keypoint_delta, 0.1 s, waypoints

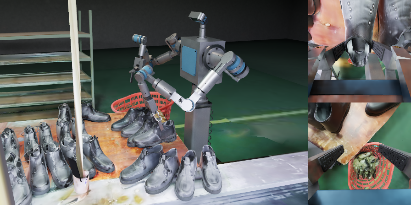R -145 643 2172, -19 98 -11, -82 -10 56, 92. L 31 744 1600, 32 93 17, -46 0 89, 64. Camera 887, 0 34 94, 100 0 0

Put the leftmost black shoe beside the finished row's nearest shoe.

R500500500500500500500500500 L474490473504500473480500555
